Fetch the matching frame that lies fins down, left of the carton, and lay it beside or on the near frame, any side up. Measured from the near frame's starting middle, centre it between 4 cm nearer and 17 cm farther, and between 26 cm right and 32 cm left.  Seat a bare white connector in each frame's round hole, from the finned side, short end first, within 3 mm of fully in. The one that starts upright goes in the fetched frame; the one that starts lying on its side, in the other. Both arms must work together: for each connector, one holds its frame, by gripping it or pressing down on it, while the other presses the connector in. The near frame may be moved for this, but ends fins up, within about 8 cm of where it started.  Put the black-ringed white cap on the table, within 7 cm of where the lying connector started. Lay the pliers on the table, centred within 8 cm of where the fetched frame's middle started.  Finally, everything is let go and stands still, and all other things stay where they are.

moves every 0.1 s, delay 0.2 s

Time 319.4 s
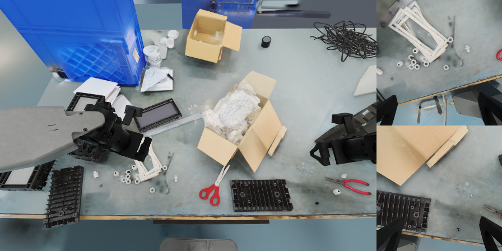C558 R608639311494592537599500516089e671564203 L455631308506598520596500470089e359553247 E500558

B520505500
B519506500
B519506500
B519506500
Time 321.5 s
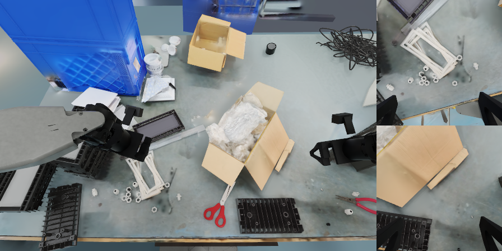C557 R609638314492592539598500520075e672566203 L459631310511597520595496469075e361554247 E500558

R523536474506483504484e486524441 L505523493499500488483e496516479
R525538473506481503500e488513448 L507523492499499489500e497517483
R527537474506480502500e489507455 L511526491499499487500e498518484
R528536473504481501500e490504462 L513532488498499486500e499518486
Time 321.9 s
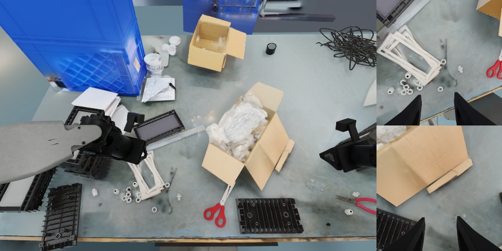C557 R612645310480587546592500539037e669575190 L461638305525595521593482469036e359559237 E500558

R528535472501484501500e490506467 L513535486498498487500e500519487
R527529475500489501500 L513535485497497489500e501519491
R524522481500493501500 L515534486497497489500e502520494
R522516484500494500500e489512481 L516535485497497491500e504521497
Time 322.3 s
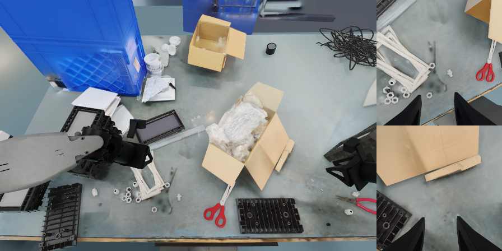C557 R621658301468584543581500559037e666578179 L465646303537591520591470471036e359564235 E500558

R521516483500494500500e488514482 L516534485497496493500e505522499
R522516483500495500500 L518533484496496495500e506523503
R522516484499495500500 L519531484496496497500e507523505
R522515484499495499500e490511487 L518529485496496498500
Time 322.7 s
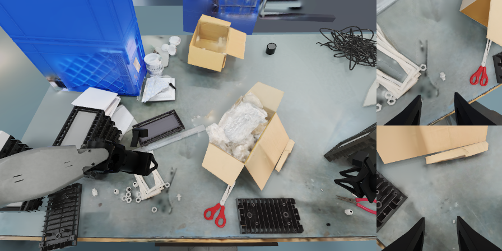C557 R630664295464584541575500567037e662581172 L469655300543588520589462476036e360570234 E500558

R522514484499495499500e488515485 L516525486496497499500
R522514484499497500500 L513520491496496500500
R521515484499497499500 L512520492496496501500
R521514483499495498500e489512489 L514520492496496502500e510523506
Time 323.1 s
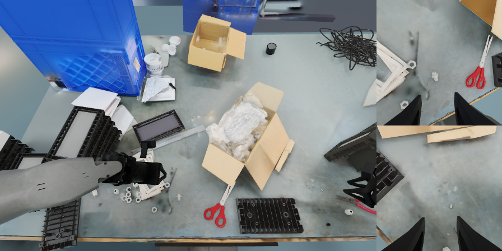C557 R638670289462585536569500572037e659585168 L475664297543588519590460483036e363578236 E500558

R522515481498495498500e486518488 L515522489495496502500e511525505
R522514485499498499500 L515524486494495502500
R521514485499497499500 L515524487494496503500
R521514484498496498500e490513494 L515520492495496504500
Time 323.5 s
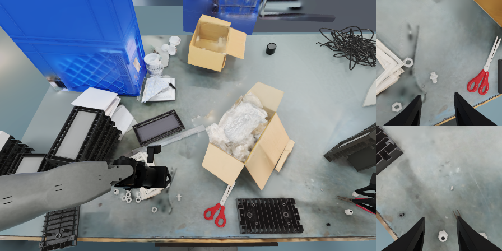C557 R646675283462587532564500577037e656589165 L479673294539590517592462491036e367585240 E500558

R521515482497495497500e486519493 L514520494494495504500
R520514486499497497500 L514521493493495504500
R519515486498497497500 L513522492492495506500
R512509490498497498500e489516497 L509513495496498504500
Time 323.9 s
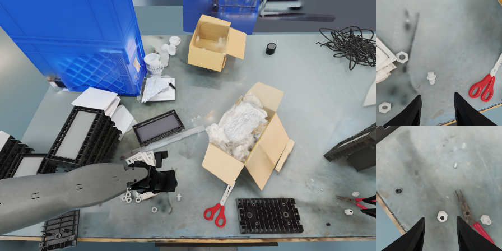C557 R655681276463589527558499581037e653593163 L483680292532594513595467501036e372592244 E500558

R509510491497496496500e486521498 L509511496496498503500e512514506
R507512494499497496500 L505513498494496505500e513514506
R507513494498497496500 L505516494492496505500
R506507496498498497500e489516500 L508508498497498502500
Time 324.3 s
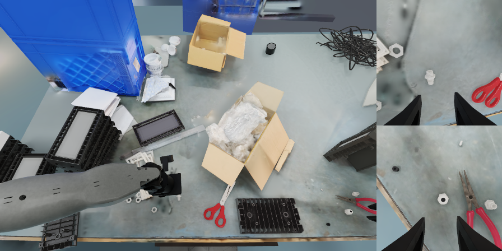C557 R660686272467592522554499584037e650598162 L485687289524597506597476508036e377598248 E500558

R502505500e484523500 L505505501
R496507505502500500500 L502507500499500501500
R495510502 L501508500
R498509499499499499500e489514502 L502508500
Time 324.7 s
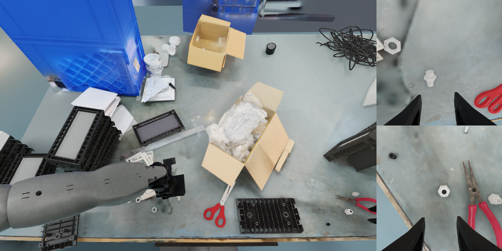C557 R661689271469593520551499586037e647603163 L487690289522597503597478511036e380602250 E500558

R500506501e487517502 L503505499
R497504505 L502505499
R495506503 L501506499
R497507500 L502506499
